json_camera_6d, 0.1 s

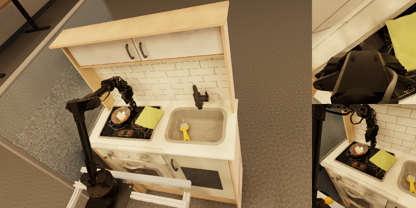R -120 2 1086, 31 63 71, 59 46 -67, 55. Camera 766, -31 -64 -70
{"arm": {"position": [-0.120, 0.002, 1.086], "rotation": [0.745, -0.625, 0.232, 0.590, 0.457, -0.665], "gripper": 0.055}}

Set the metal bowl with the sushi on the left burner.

{"arm": {"position": [-0.118, 0.009, 1.089], "rotation": [0.747, -0.621, 0.238, 0.589, 0.453, -0.669], "gripper": 0.056}}
